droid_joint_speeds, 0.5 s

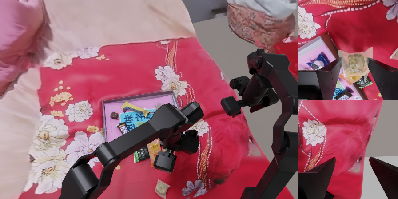R joints -63 106 88 -74 0 -24, 321 -402 108, -3 0 -100, 14 -99 -1, 69. L joints -7 139 129 -73 -2 56, 246 -124 60, 8 -9 -99, -88 45 -11, 50. Camera -57 -3 803, 57 -9 -82, -15 -99 0

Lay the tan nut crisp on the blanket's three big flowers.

[0.00, 0.00, 0.00, 0.00, 0.00, 0.00, 0.18, 0.38, -0.72, -1.00, 0.13, 0.04, -0.12, 0.46]
